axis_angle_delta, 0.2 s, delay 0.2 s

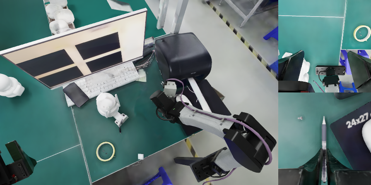R 360 -224 18, 57 -30 -76, -47 -88 1, 7. L 282 354 303, 46 0 -89, 0 -100 0, 87. Camera 172 9 806, 36 -16 -92, -39 -92 1

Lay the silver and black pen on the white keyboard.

right position: 1.0 0.5 5.9; rotation: 0.44 -0.90 0.01 9.2; gripper: 0.0
left position: 0.0 0.0 0.0
